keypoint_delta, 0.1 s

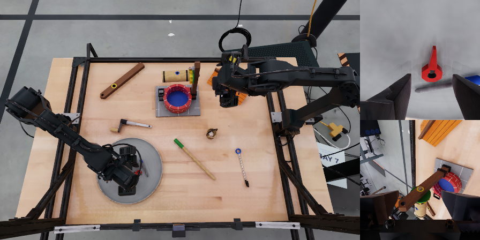R 151 686 429, -37 72 59, 4 65 -76, 79. L -154 906 128, 34 94 2, -7 0 100, 41. Camera 933, 2 93 36, 100 -2 0

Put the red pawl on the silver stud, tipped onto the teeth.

R500500500500498503500503496 L501505500500501504500501495
